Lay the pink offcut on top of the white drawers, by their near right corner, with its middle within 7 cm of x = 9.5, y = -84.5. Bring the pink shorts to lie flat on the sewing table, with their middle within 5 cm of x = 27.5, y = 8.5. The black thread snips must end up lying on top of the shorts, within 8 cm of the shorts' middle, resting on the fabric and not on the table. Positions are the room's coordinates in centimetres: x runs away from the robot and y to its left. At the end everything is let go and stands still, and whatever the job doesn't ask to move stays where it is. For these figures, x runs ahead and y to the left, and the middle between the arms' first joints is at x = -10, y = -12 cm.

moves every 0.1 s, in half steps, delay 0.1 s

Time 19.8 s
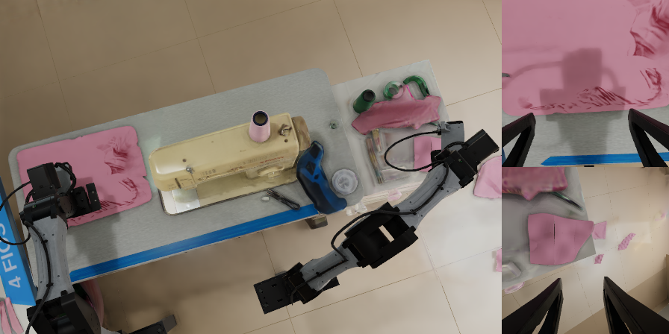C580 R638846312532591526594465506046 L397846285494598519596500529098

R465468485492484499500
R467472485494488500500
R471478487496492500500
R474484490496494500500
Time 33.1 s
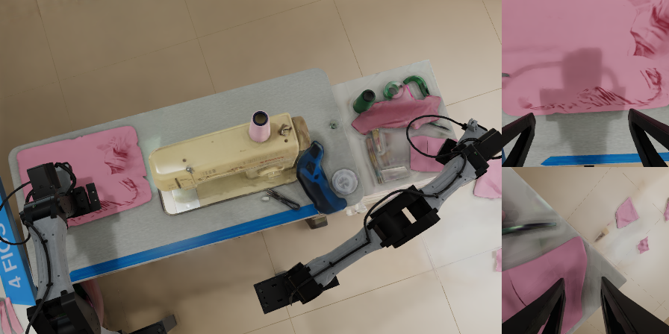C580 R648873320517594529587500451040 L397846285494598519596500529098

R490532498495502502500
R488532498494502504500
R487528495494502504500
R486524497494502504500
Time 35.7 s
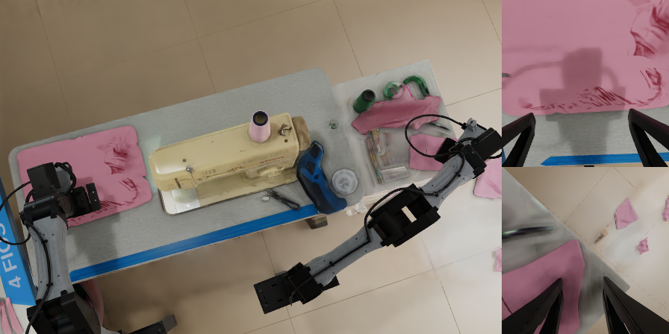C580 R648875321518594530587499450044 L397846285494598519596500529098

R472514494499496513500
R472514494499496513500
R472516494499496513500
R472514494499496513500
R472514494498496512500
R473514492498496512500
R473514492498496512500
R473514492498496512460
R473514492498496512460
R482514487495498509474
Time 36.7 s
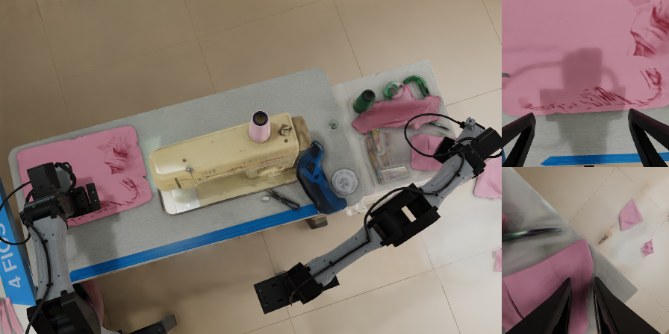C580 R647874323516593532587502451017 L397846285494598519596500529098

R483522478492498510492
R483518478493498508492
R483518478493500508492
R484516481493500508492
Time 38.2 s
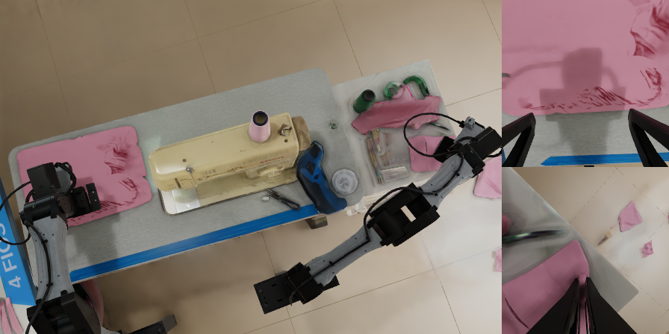C580 R646875323515594532587502452008 L397846285494598519596500529098

R463404503496502505492
R467382509501504498492
R470364512507508492492
R475346516513510483492
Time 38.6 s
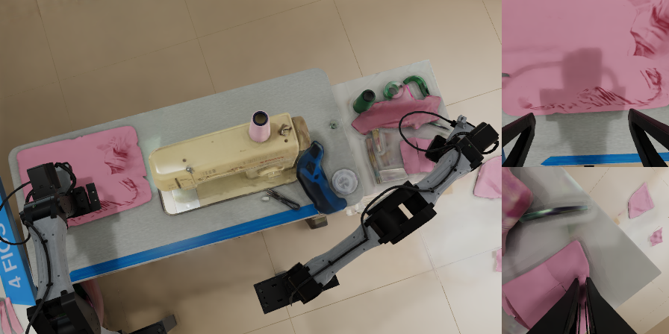C580 R638873321506597524587507452008 L397846285494598519596500529098

R495360518516510480492
R499362521519510479492
R495368519518510481492
R480366514515512482492
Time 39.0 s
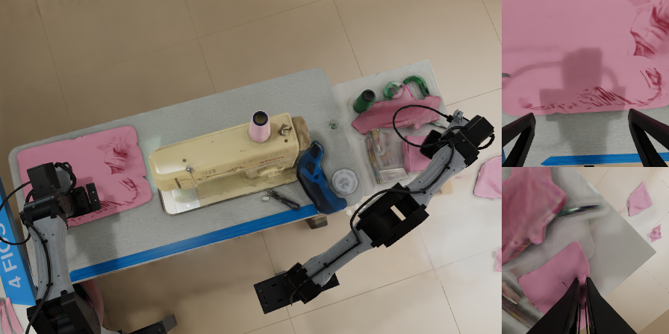C580 R632862322508597524586506449008 L397846285494598519596500529098

R473356520518512481492
R466354521519512479492
R464358521519512479492
R457372518518512481492
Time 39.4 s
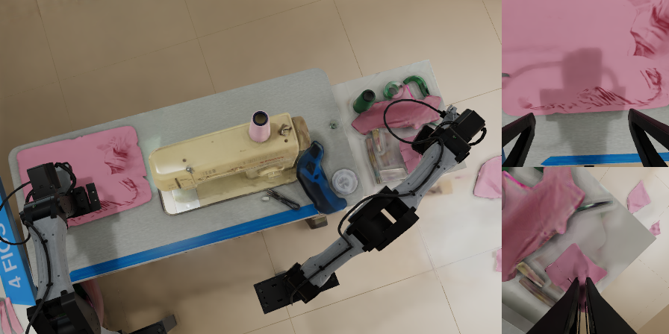C580 R624852322510597523584505446008 L397846285494598519596500529098

R453382516518512481492
R447392516517510483492
R449398517518510481492
R472406517520508482492
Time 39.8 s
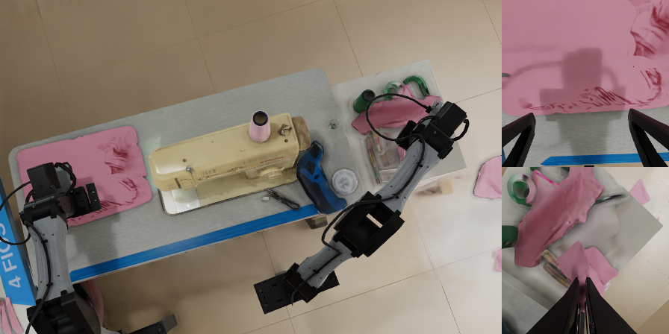C580 R612845323511597523583503444008 L397846285494598519596500529098

R478414517520508482492
R487418518522508483492
R485422518521508484492
R485420522522506483492
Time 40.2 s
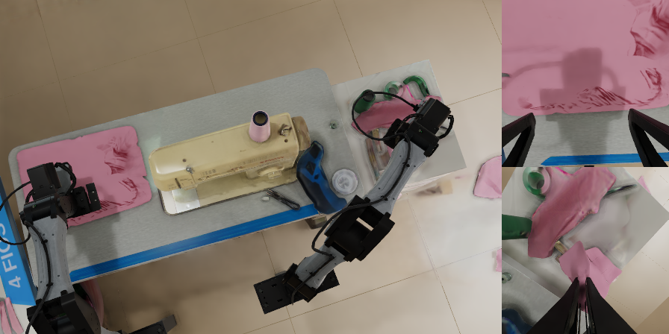C580 R603843323512597521582503443008 L397846285494598519596500529098

R493420525523506483492
R498422523523506483492
R502424522523506483492
R504424523524504481492
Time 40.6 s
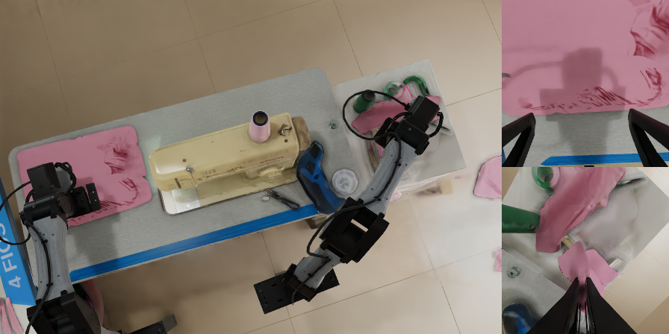C580 R599843324512597521582502442008 L397846285494598519596500529098

R502424522524504481492
R502422524524504481492
R508422524523504483492
R514424525525504484492
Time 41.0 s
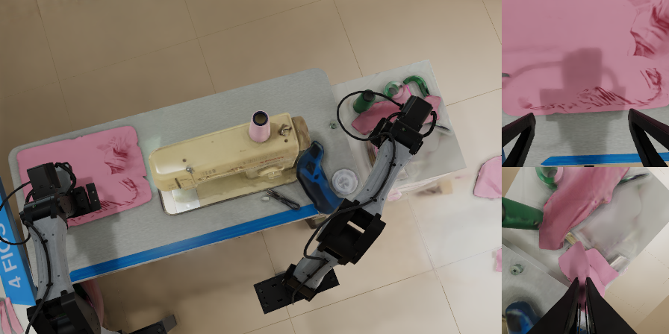C580 R596843324513597520582502442008 L397846285494598519596500529098

R519426522523504483492
R520426520523502483492
R520426520523502483492
R519424522523502483492
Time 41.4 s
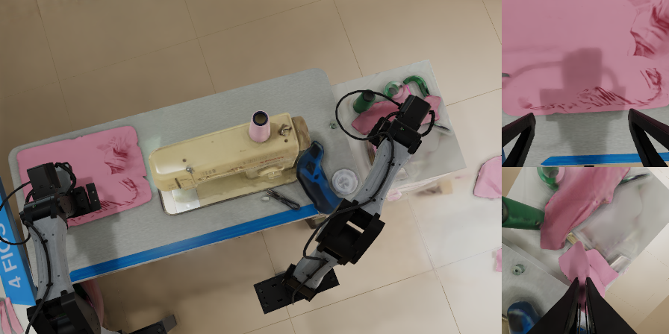C580 R596842324513597521581501442008 L397846285494598519596500529098

R518430520523502485492
R516448515517502489492
R511470511511502493492
R508488507
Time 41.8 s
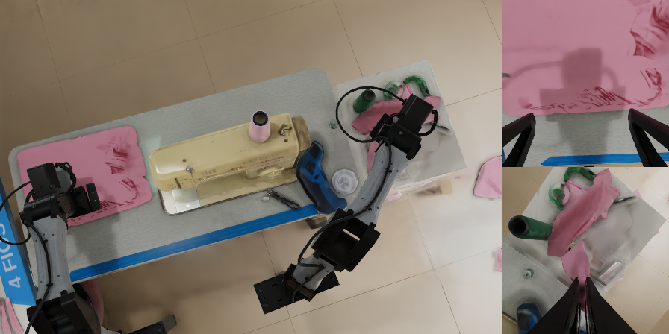C580 R598834326519593530581502442008 L397846285494598519596500529098

R505496504
R503498503
hold
hold
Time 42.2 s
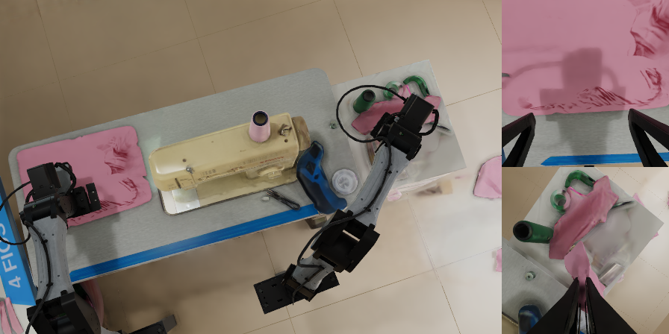C580 R598833327520593531581502441008 L397846285494598519596500529098

hold
R518516498
R536530496
R558548494
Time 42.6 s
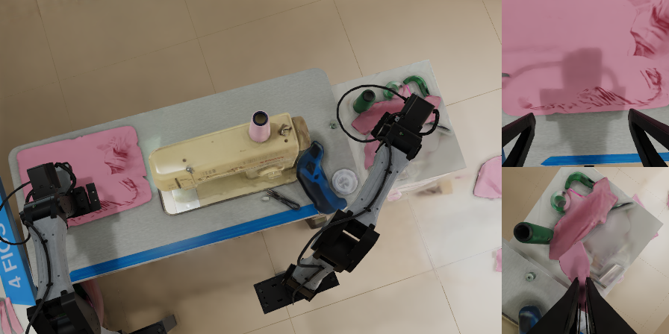C580 R599833327521593531581502441008 L397846285494598519596500529098

R569566494
R556568498495494502492
R552566503497492503492
R555562506499490504492
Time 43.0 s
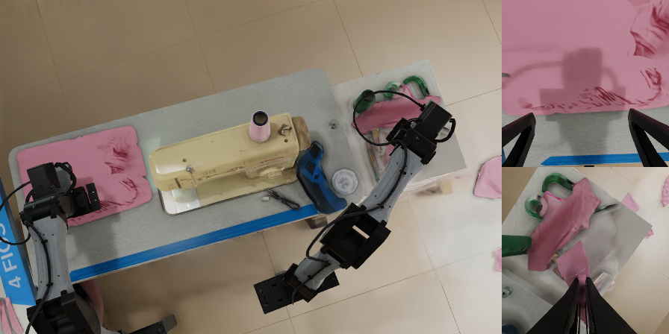C580 R610840324523593529578500438008 L397846285494598519596500529098

R551554507501492503492
R555562502500492504492
R556566498500492504492
R551560502500492504492
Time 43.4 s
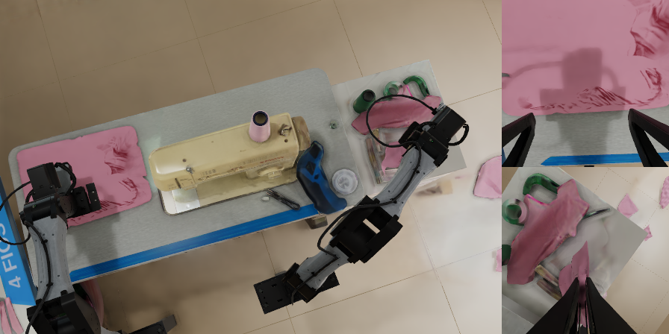C580 R620847324523593529579500438008 L397846285494598519596500529098

R553566501500492504492
R553568501500490504492
R548562503500490504492
R549568499500492504492
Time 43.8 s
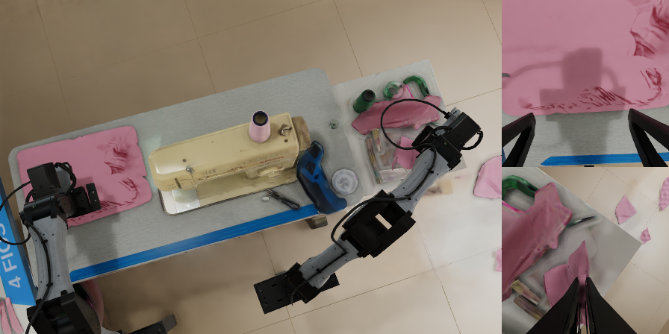C580 R631855323523593530579500438008 L397846285494598519596500529098

R552570498500492506492
R545566500500492506492
R546568498500492506492
R543570495500492506492
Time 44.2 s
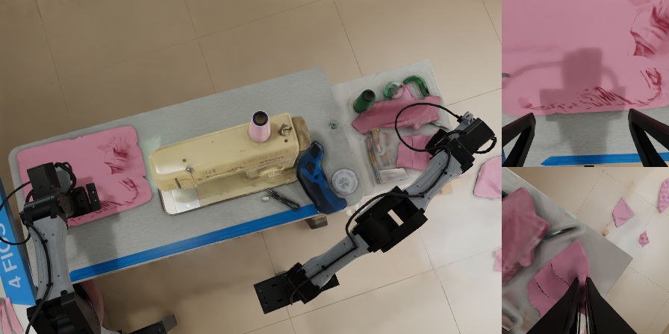C580 R641862322523593530579500438008 L397846285494598519596500529098

R535564498500492506492
R529560498499492508492
R518554498499492508492
R513550499499492508492
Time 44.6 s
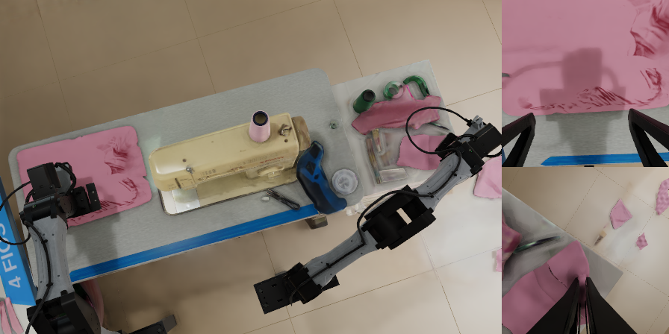C580 R649867322525592531579499439008 L397846285494598519596500529098

R498546495496492509518
R489542494496494511518
R483540494496494511515
R482538495496494511500
